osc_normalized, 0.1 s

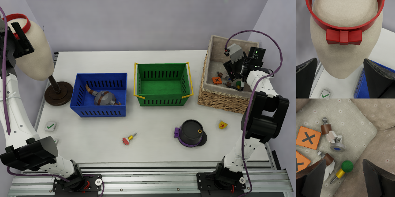R 501 -439 141, 77 5 -64, 37 -85 38, 58. L 381 464 428, 86 35 -38, 39 -92 6, 73. Camera -162 3 941, 53 0 -85, -1 -100 0

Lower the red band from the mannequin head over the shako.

[0.000, 0.000, 0.000, 0.000, 0.000, 0.000, -0.21, 0.001, 0.000, -0.011, -0.005, 0.006, 0.001, -0.54]
